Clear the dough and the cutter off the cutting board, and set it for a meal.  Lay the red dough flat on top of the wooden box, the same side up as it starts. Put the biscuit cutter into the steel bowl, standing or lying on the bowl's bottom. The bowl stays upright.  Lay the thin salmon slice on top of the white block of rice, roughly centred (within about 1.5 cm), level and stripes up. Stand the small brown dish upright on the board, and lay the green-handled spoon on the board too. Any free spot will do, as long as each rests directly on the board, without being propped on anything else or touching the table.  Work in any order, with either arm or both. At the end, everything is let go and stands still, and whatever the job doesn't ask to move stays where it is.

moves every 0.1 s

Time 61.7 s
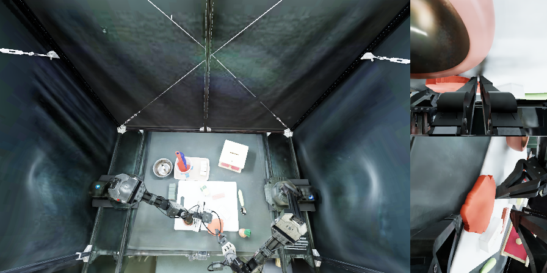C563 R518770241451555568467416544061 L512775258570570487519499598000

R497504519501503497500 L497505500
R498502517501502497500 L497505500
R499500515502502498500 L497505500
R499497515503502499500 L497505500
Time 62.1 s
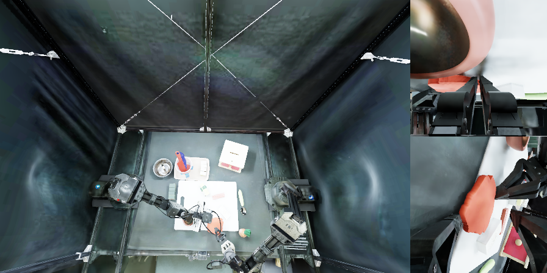C563 R518770242452556568466417544062 L512775258570570487519499598000

R500495512505503501485 L497505500
R502495509506503502485 L497505500
R501495509507503503478 L497504500
R499497509507502503485 L497505499
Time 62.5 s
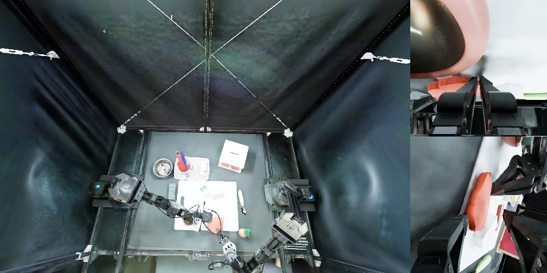C563 R519768243451551570468414540040 L512775259571570488518499598000

R498499507506502503480 L497504499
R498501508505502502486 L497504499
R498503505503502501482 L497504499
R499503501501502501488 L497504499
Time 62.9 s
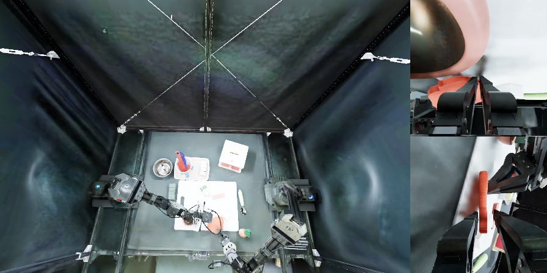C563 R519768244451547573470412537019 L512775259571570488518499598000

R499503501501501501482 L497504499
R500503502501501500487 L497504499
R500503501501501500495 L497504499
R500504501 L497504499
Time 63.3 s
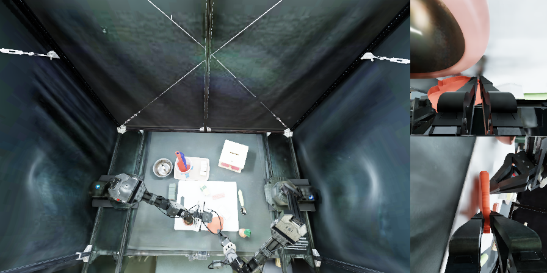C563 R519768244451547573471412537004 L512775259571570488518499598000

R500504501 L497504499
R500503501 L497504499
R501501499 L497493501
R503499497 L497481503
R502497498 L495471505498498500500
R501498498 L497470504496496499500
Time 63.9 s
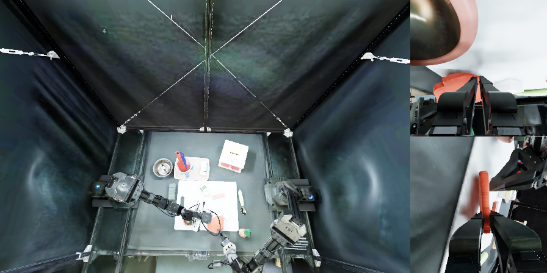C563 R519767244452546574472411537004 L510771259569571487521497598000

R501496498 L495466506496496499500
R501497498 L495474506497497500500
R500495498 L494469507497497499500
R500492498 L483469509497497499540
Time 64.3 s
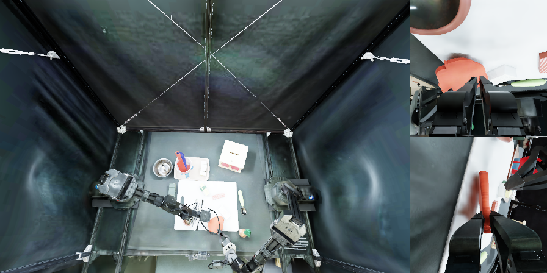C563 R519767244452546575471411536004 L508763261569571488521497598005

R500490498 L473469511497497499540
R500488498 L466472511497498499540
R499485498 L463477510498499499533
R499484498 L461482509499499499520
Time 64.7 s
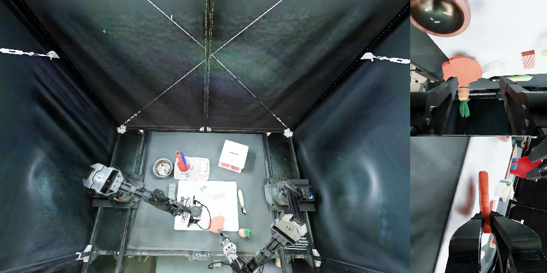C563 R520765244452546575471411536004 L496756265569571488518499598057

R499484498 L460485509500500499508
R499487498 L473489503
R499486498 L473490502
R499485499 L466491504
